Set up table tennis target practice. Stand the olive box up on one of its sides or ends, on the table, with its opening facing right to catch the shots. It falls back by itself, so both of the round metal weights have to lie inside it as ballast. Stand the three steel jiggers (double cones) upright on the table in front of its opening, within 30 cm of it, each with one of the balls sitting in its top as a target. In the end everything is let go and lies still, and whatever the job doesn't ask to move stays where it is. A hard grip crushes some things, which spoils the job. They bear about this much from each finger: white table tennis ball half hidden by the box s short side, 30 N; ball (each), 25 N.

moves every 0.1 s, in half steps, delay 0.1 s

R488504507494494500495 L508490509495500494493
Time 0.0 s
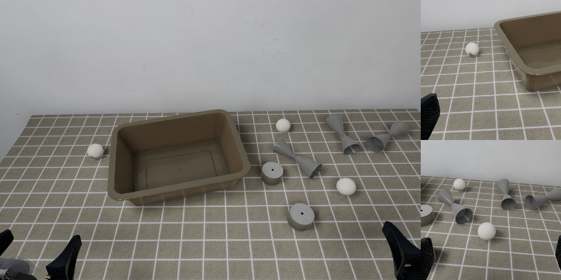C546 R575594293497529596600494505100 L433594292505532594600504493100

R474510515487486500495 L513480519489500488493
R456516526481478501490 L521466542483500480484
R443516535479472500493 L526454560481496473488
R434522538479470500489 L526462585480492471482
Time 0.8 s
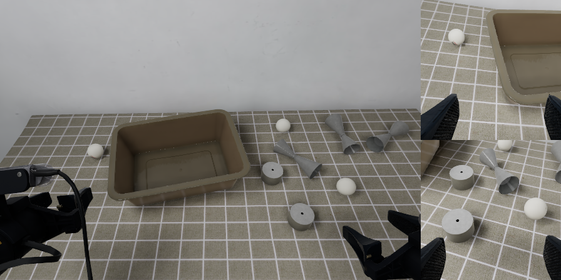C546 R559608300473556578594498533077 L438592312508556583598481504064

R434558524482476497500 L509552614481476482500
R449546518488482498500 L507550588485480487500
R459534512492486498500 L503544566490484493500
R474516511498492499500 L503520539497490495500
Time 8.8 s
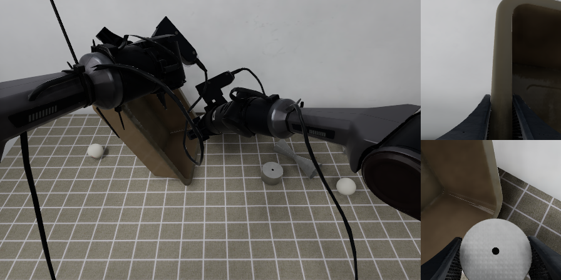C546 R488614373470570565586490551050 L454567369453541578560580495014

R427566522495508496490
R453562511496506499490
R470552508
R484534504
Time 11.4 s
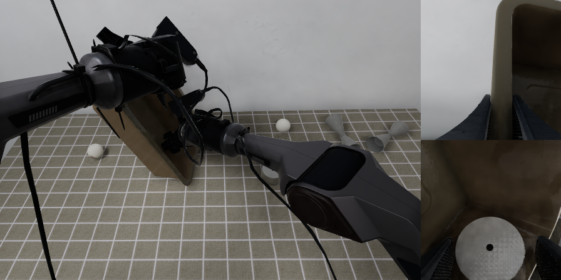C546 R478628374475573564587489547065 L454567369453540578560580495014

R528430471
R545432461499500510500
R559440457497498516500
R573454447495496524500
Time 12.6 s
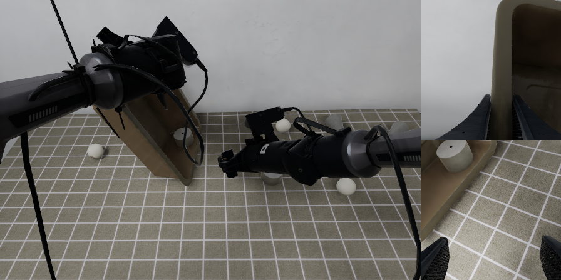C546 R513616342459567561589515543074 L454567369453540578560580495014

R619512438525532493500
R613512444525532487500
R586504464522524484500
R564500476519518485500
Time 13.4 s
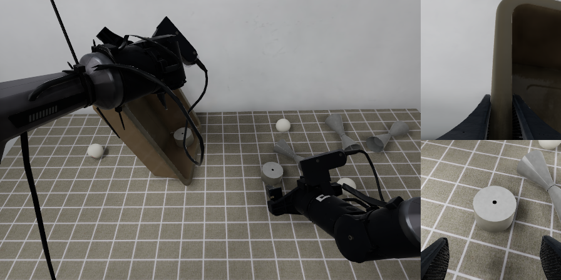C546 R536621329479561576596499527074 L454567369453540578560580495014

R503488505505504504500
R502488507505502504500
R503490505
R501496502
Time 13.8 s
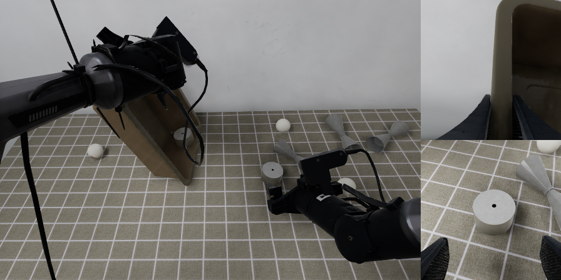C546 R536620330479560577596500526074 L454567369453540578560580495014

R500498500
hold
hold
hold
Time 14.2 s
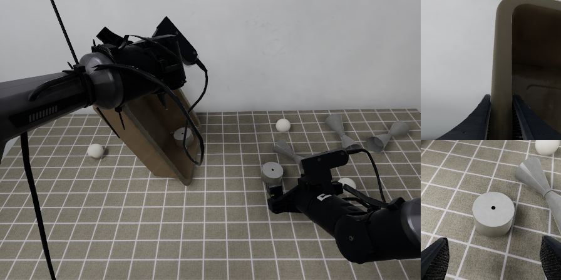C546 R536620330479560578597500526074 L454567369453540578560580495014

R494510519
R489522536
R484536558
R482546572
R483546568
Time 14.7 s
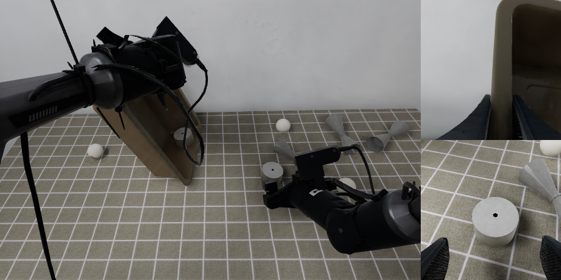C546 R534624337479560577596500526074 L454567369453540578560580495014

R486542560
R491532543
R495524532
R499514518
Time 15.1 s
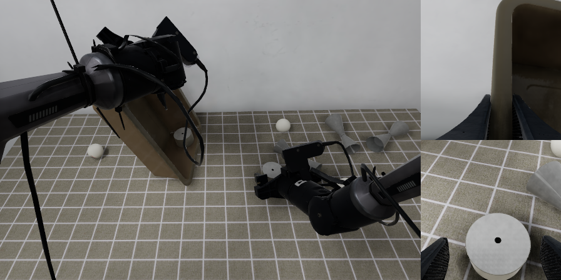C546 R532630344479560577596500527074 L454567369453540578560580495014

R498508512
R500506508
R500506508
R502506507
R500506506
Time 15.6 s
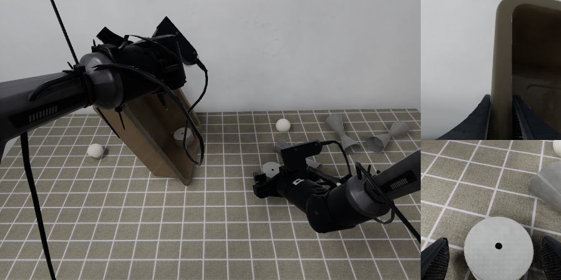C546 R532630345478560577596500527074 L454567369453540578560580495014

R501504504500502500460
R501502502500502500460
R501500502500502500460
R502502501500500500460
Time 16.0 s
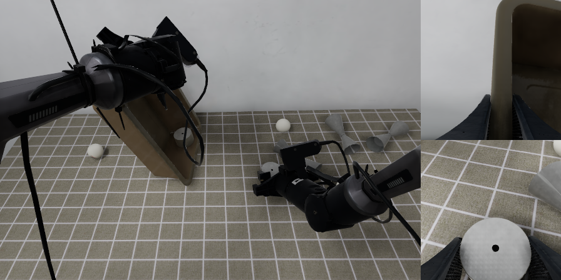C546 R532631345479560577596500526050 L454567369453540578560580495014

R500500500500500500460
R500500500500500500460
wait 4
R501476502
R501452502501502498490
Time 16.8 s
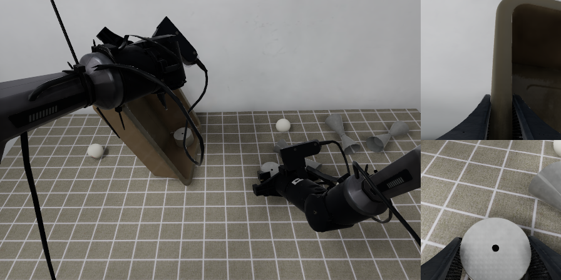C546 R532631345479560577596500526050 L454567369453540578560580495014

R495432503495494490490
R484414504493488488490
R461426499485466481490
R446446492478452477490
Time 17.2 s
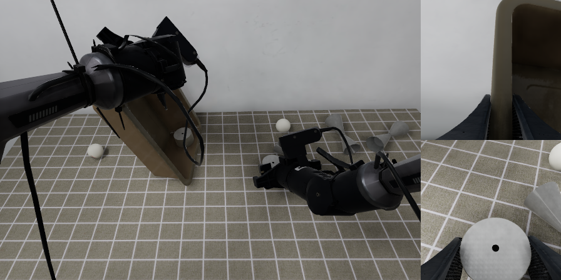C546 R530621346479565573595496531050 L454567369453540578560580495014

R429466485475432478490
R426478482476426484490
R442482484483440493490
R440484484491434503490
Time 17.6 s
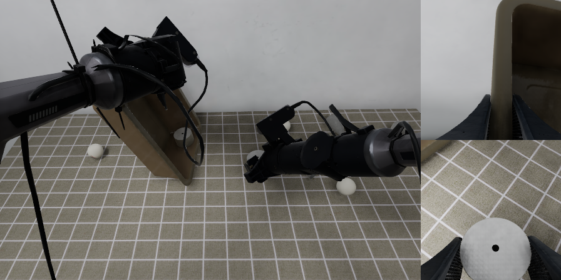C546 R520618344464577552577493563050 L454567369453540578560580495014

R434488484490424512490
R421482486497414522490
R414474486503414530490
R404468500511426533490
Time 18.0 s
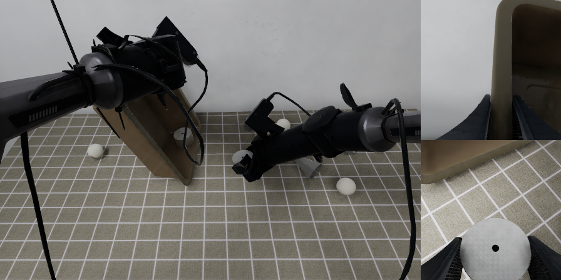C546 R510618344441575530547501588050 L454567369453540578560580495014

R395462516513440533490
R378470536511460524490
R365482547507474517490
R363508540501486511490
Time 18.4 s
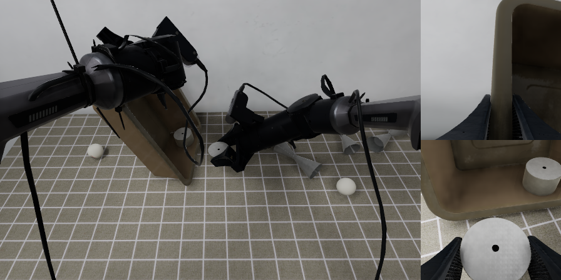C546 R494616352427565520525498597050 L454567369453540578560580495014

R367532526496490507490
R399542509495492503490
R428542503496496501490
R457524497
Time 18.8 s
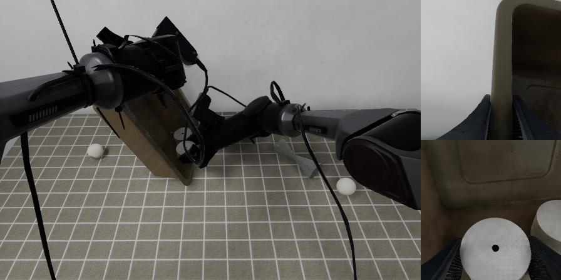C546 R477626356425565516522502598050 L454567369453540578560580495014

R471506498
R482496497
R489494495
R492492493499496502516
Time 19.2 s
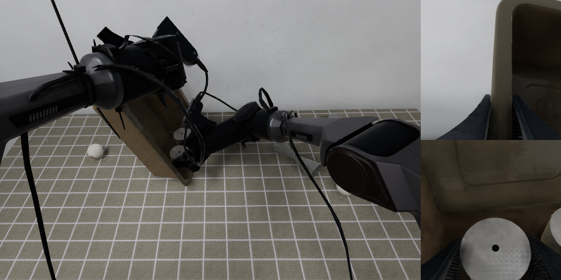C546 R475627357425564516522502598050 L455567369453540578560580495014

R492492493499496502516
R492492493499496502514
R492494491
R494496492
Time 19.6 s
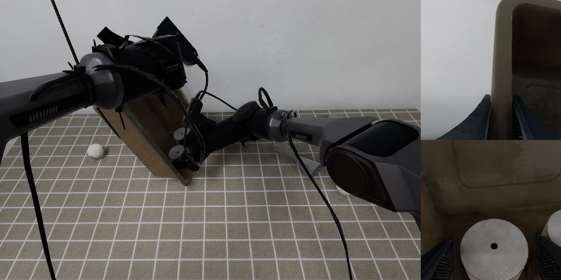C546 R474627357425564516522501598065 L455567369453540578560580495014

R494496492
R494496492
R496498493
R497498495
R499498498
hold
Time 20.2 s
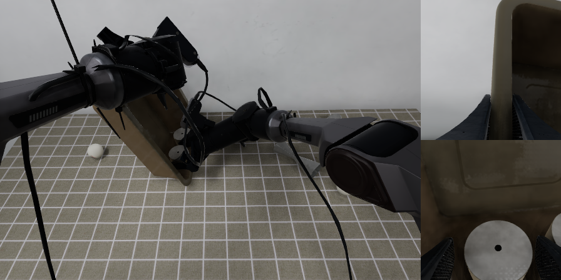C546 R474627357425564515521502598065 L455567369453540578560580495014

hold
hold
R511484497 L500500500500500500514
R524470497 L500500500500500500506
R550454492 L500502500500500500518
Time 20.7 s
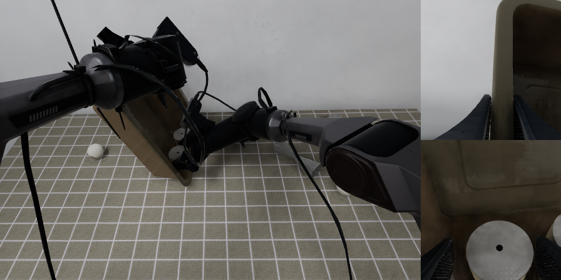C546 R474625356424564514520502598065 L455567369453540578560580495023

R574448491501502498500 L500500500500500500512
R611456492496510493500 L500500500500500500523
R634464493491516487500 L500500500500500500517
R657480491486524479494 L508494486500500500508
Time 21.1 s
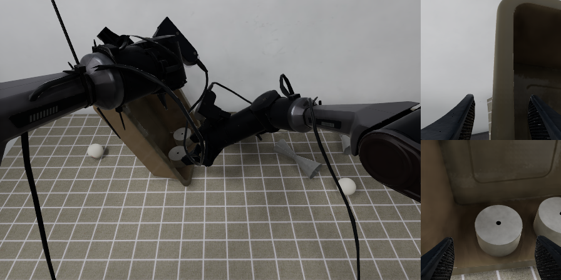C546 R488617353426566516524503597065 L455567369453540578560580495049

R670492491481534473494 L517486472
R681500490478542468492 L525474453
R682502493478548464495 L531462438502500494500
R685502496482554463495 L519440431501498482500
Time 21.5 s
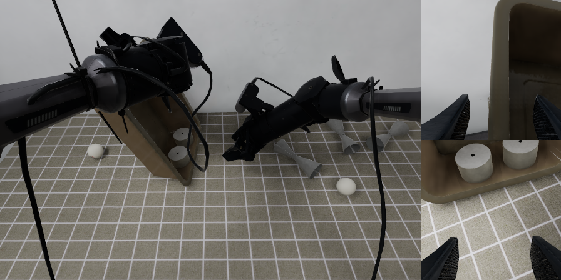C546 R514615351441578520543510590056 L458564364453540578559580495049

R685502496484556464500 L505424428503498470500
R673502496489554467500 L473400431507494456506
R659502498492552470500 L448380436510494447506
R621500499498540479500 L424368439517490443506
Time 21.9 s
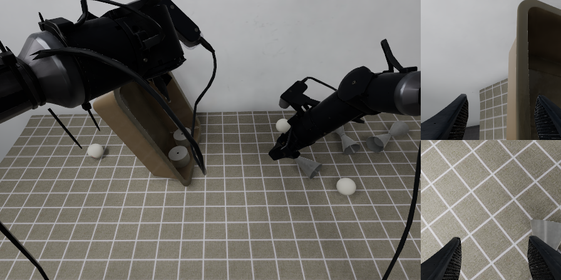C546 R541614349463589526568507573053 L457551353460547578575566499055

R592500501501532484500 L407366440519488443500
R556500502503518490500 L398372438523486446506
R532500504502510494500 L396378437523486446505
R517500505503506497500 L393410445519482451506
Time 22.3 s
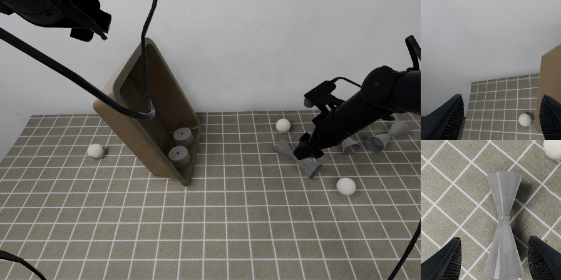C546 R551614349472592528576503564053 L439530343466550580591539514062

R513500504 L391438452513480456500
R511500503 L393496474500476465500
R511500503 L395540493490476470500
R511500505 L412588513478478475500
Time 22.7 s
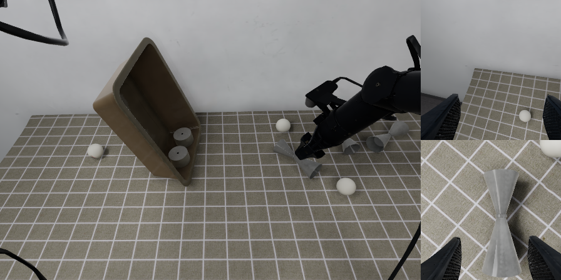C546 R551614349473592529577502564053 L419526337465557575594517530065

R508500502 L425624525469482478500
R504500501 L449652539460488480500
L465664546456494478500
L487664550459500477500
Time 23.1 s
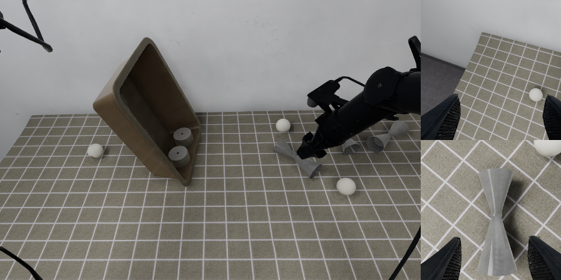C546 R552614349474592530577501563053 L408549341466576556592513537065

L501664552459502475500
L519662556463506476500
L526660558466506475500
L534656560468508476500
